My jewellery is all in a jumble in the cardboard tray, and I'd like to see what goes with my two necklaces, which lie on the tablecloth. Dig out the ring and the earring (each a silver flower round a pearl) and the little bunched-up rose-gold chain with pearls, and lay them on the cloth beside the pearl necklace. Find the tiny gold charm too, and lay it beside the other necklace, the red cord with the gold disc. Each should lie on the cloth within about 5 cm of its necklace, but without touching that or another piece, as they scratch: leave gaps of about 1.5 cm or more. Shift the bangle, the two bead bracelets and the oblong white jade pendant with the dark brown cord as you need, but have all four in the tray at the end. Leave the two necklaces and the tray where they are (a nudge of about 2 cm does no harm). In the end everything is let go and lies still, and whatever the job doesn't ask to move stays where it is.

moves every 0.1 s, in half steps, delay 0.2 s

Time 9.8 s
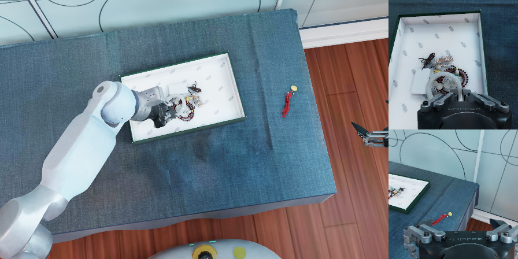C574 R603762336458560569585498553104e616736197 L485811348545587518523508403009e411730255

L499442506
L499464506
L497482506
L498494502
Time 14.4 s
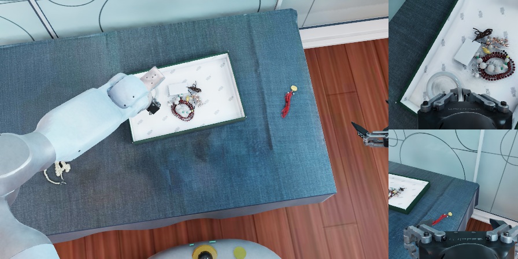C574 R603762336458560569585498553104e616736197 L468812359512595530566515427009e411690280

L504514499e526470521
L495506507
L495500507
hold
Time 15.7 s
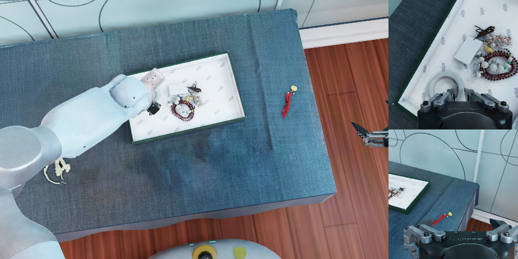C574 R603762336458560569585498553104e616736197 L468815360512594531566516427019e415687282

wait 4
L504478499500496500523
L508458500500492500523
L526450505502478498516
L536454505502466498505e514480511
L554474496500466498500e533490519
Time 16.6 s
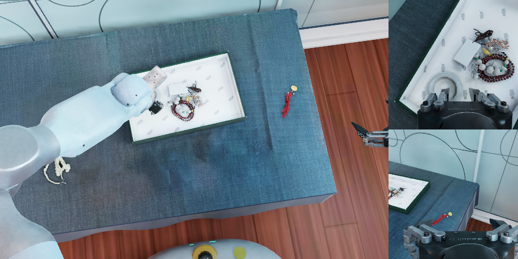C574 R603762336458560569585498553104e616736197 L469811360509595531571516431040e415685283

L556484503502468500500
L561494500502466498500
L562500498502464498500e555516521
L561500500500464498500e563514522
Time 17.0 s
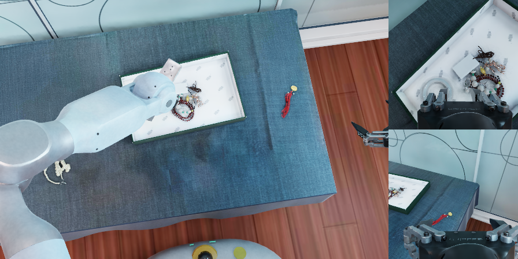C574 R603762336458560569585498553104e616736197 L478806360501594533587516453042e420685285

L552498504502466502500
L530498504502478500500
L531502500500484498500
L524500503500478500500
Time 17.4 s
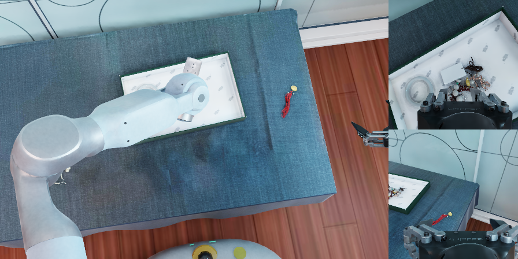C574 R603762336458560569585498553104e616736197 L490806359493594533596516476042e431689289

L536500501500480500500
L524500501500486500500
L514504503500488500500
L512506502502488500500
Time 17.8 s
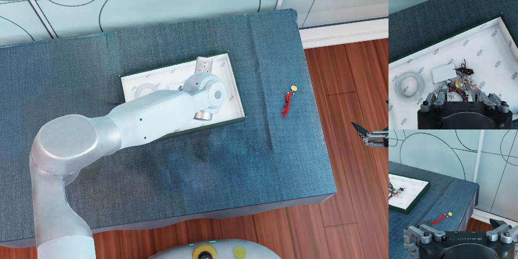C574 R603762336458560569585498553104e616736197 L495806359489594532598516489042e438692290

L515506499500488498500
L513506498500490498500e511526494
L510504502500492500500e511528494
L515508497500492500500
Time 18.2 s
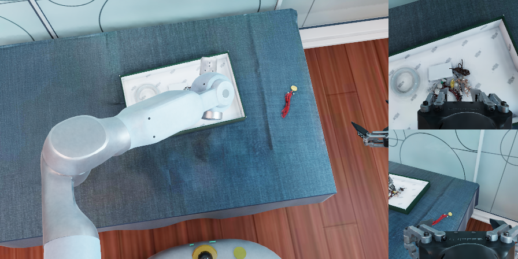C574 R603762336458560569585498553104e616736197 L498807359486594531599515497042e442695290

L512506500500490500500
L506504499500494500500
hold
hold
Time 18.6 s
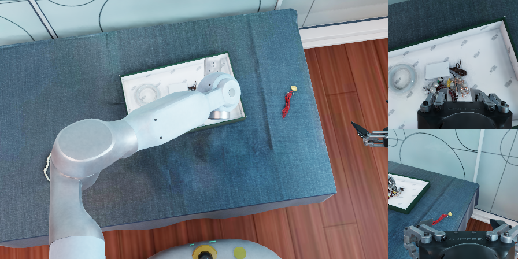C574 R603762336458560569585498553104e616736197 L500808359485594530599516502042e444699290

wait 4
L497512504
L497522507
L497522506
L497518504
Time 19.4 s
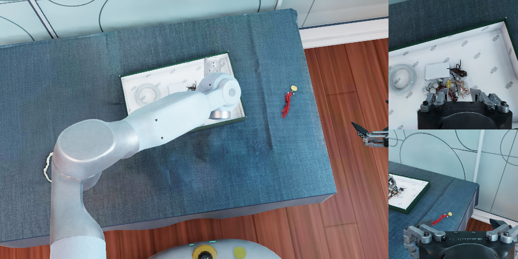C574 R603762336458560569585498553104e616736197 L500809360484594531599515503042e445700289

L497516506e503522493
L497516504e503522493
L500514500
L499510504
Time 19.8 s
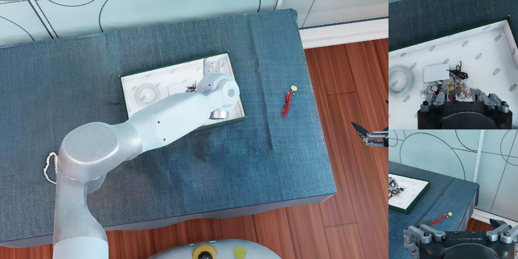C574 R603762336458560569585498553104e616736197 L499813361484594531599516503042e446702289

L501510504
L500512502
L500510502
L500506500
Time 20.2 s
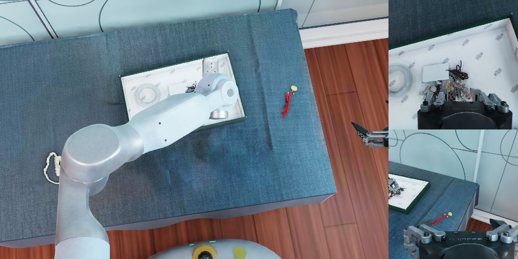C574 R603762336458560569585498553104e616736197 L499815362484594531599515503042e447704288

hold
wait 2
L500502500500500500494
L500500500500500500494
L500500500500500500488
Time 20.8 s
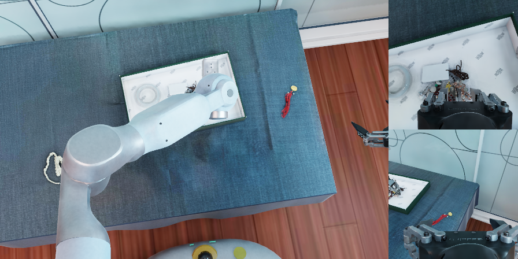C574 R603762336458560569585498553104e616736197 L499816362484594531599516503042e448705288

L500500500500500500488
L500500500500500500488
L500500500500500500488
L500500500500500500494
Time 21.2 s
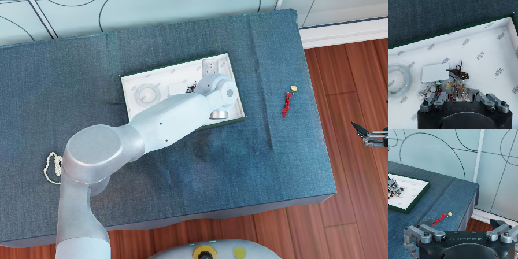C574 R603762336458560569585498553104e616736197 L499816362484594531599516503034e448705288

L500500500500500500494
L500490500500500500494
L500480500500500500504
L500460502
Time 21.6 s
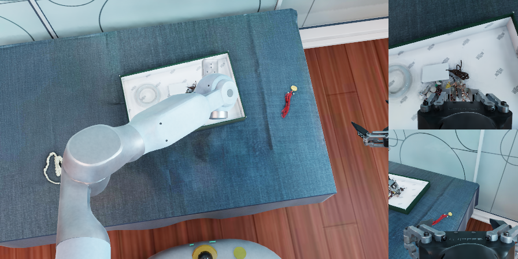C574 R603762336458560569585498553104e616736197 L499816362484594531599516503034e447704288

L497446506
L501442506
L501444504e477488502
L499466504e484498499
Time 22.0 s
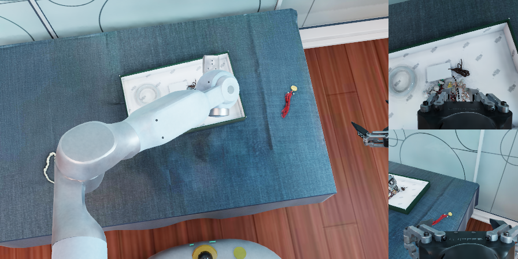C574 R603762336458560569585498553104e616736197 L499808361484594530599516503034e445701289

L502488502
hold
hold
hold
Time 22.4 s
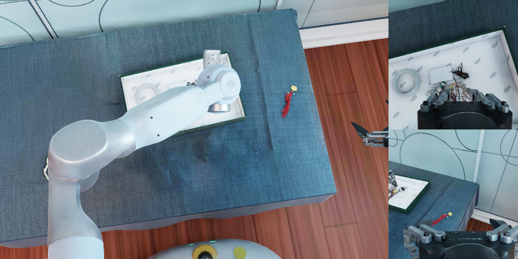C574 R603762336458560569585498553104e616736197 L499803362484594531599516503034e442700289

L474498487500496498500
L450500474501494496500
L437500467500492498500
L442498464500492498500
L446498463501492496500
L464498477
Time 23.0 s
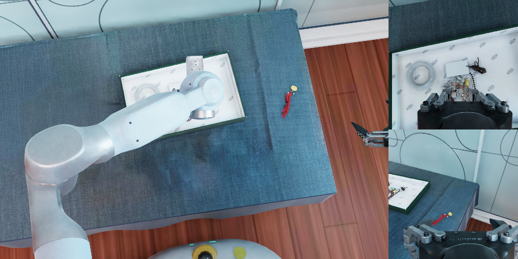C574 R603762336458560569585498553104e616736197 L490803358484594530599515508034e433700287

L466498475501496496500
L455498469501494496500
L435500465501492496500
L466500475e460506476
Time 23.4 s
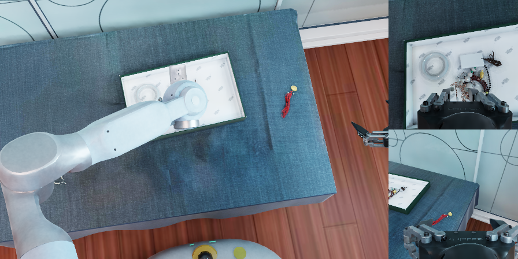C574 R603762336458560569585498553104e616736197 L479803351485594530598512513034e421699282

L466502475500496498500e462506474
L455500469501492496500
L435500465501490496500
L464500477
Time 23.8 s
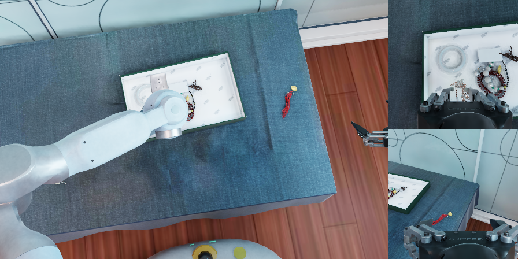C574 R603762336458560569585498553104e616736197 L469803346485594530598510518034e411699277

L468500475500496498500
L455498469503492496500
L436500463503490496500
L464502475
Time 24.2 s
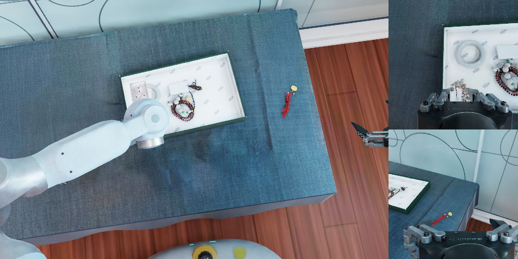C574 R603762336458560569585498553104e616736197 L459802340485594530597508523034e402698270

L466502475498496498500
L453502470501494496500
L434502465501490496500
L463502472e471504462
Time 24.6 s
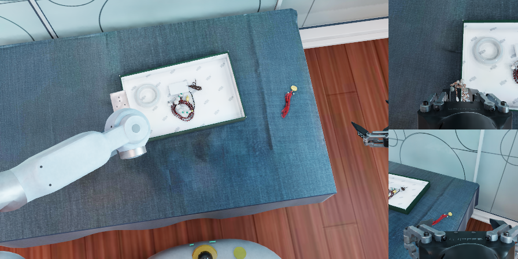C574 R603762336458560569585498553104e616736197 L449802335486594530596506528034e394696262

L464502475500496498500e473506460
L453500470501492496500
L436500463501490496500
L465500479
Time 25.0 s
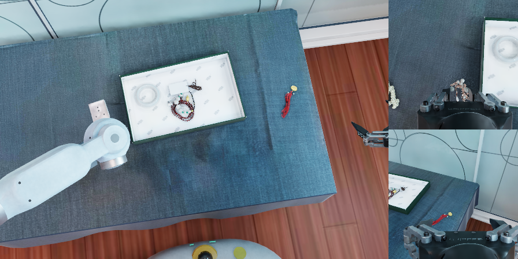C574 R603762336458560569585498553104e616736197 L439802329486594530594504532034e386696253

L466502477502494498500
L453504470503494496500
L434506461500490498500
L462504474498494498500e484502458
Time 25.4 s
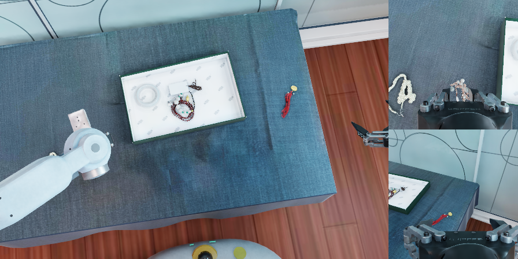C574 R603762336458560569585498553104e616736197 L429802324486594530593502537034e381694244

L481524484500496498500e495516475
L482538490503494496500
L475544483498492498500
L476534487498494500500
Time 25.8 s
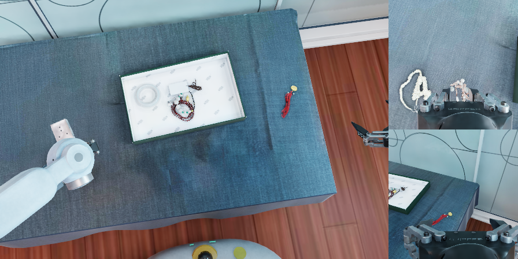C574 R603762336458560569585498553104e616736197 L422805319487594530591500541034e377694236

L485528491
L491524494
L495522495
L496518497500498498500
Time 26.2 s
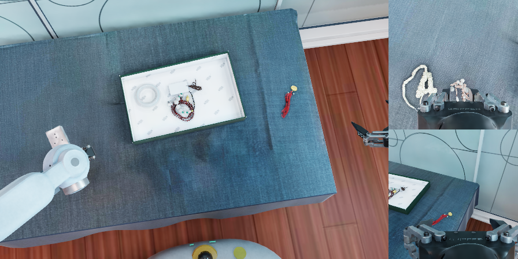C574 R603762336458560569585498553104e616736197 L418811317486595529590499544034e377695235

L500516498
L498516498
L500516500
L502516500
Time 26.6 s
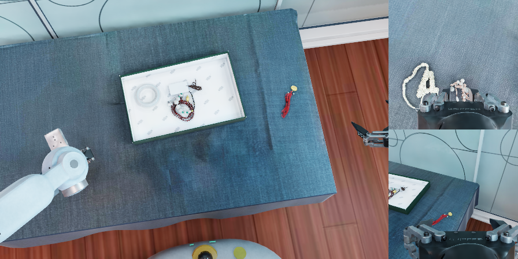C574 R603762336458560569585498553104e616736197 L417814317487595530589499545034e377696235

L500512500
L500508498
L502504498
hold
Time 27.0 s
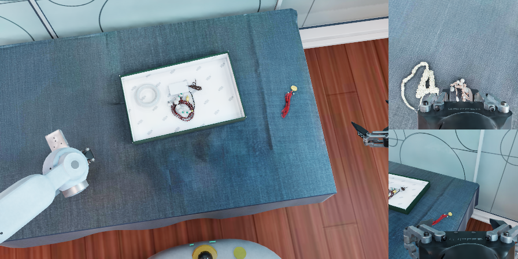C574 R603762336458560569585498553104e616736197 L416817317487595529589499545034e378697235

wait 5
L502502498500500500514
L502502498500500500512
L500500500500500500508
hold
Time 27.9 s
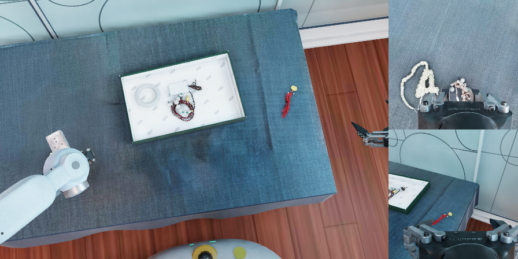C574 R603762336458560569585498553104e616736197 L417817316487595529589499545040e378697235

hold
hold
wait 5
R476508506498502500460 L501478504
R455516510496502499460 L503458505
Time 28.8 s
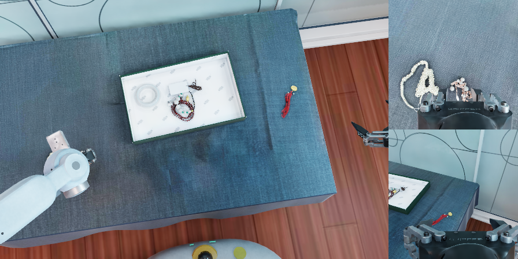C574 R603762336458560569585498553104e616736198 L417817316487595529589499545045e378697235

R433520511494504499460 L509440514
R432522515492508498460 L517436518
R424520516490508500460e607394506 L522434523
R429528509487506495471e623372528 L531444530
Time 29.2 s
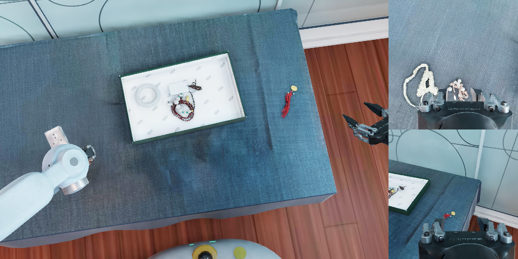C574 R595766339462562568587499549057e616736199 L418809317486595529589499545045e377695235

R427540500485506493486e592396552 L541456541e515514527
R423538499486504497500 L550460544e519520536
R427530506486506497500 L540472534
R430524513488508498500e532462588 L528480526
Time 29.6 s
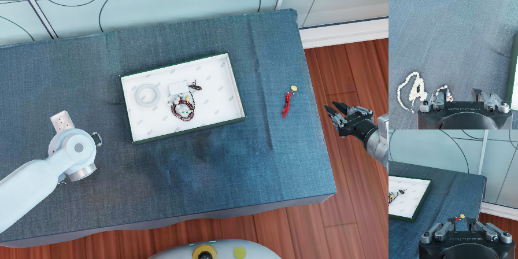C574 R581771342468568566590502543021e634718206 L425798324486595529589499545045e378695239

R428522513491506496500 L522482525
R456514506494502497500 L513488517
R454510507494502499500e501494555 L505494507
R444520514490508498500e497498579
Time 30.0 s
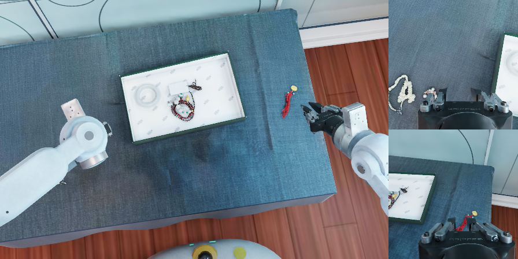C574 R568776344473574562593504537021e638713222 L431795329487595529589498545045e381696244

R432522515490508498500
R457510512
R455512510494504499500e484510552
R448520514490508498500e474518572
